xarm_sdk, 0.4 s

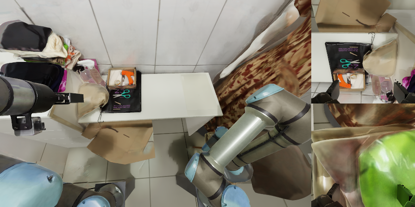R 272 -516 -177, -7 -45 -89, -15 -88 45, 88. L 374 329 411, 46 0 -89, 0 100 0, 87. Camera 144 48 798, 46 -6 -89, -6 -100 3
right.set_servo_cartesian([272.2, -515.6, -176.7, 153.1, -0.4, -9.8])
right.set_gripper_position(850)
left.set_servo_cartesian([374.2, 328.9, 411.4, 179.8, 27.4, -179.9])
left.set_gripper_position(843)

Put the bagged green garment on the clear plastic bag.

right.set_servo_cartesian([275.0, -495.9, -177.9, 138.6, 0.0, -9.9])
right.set_gripper_position(756)
left.set_gripper_position(850)
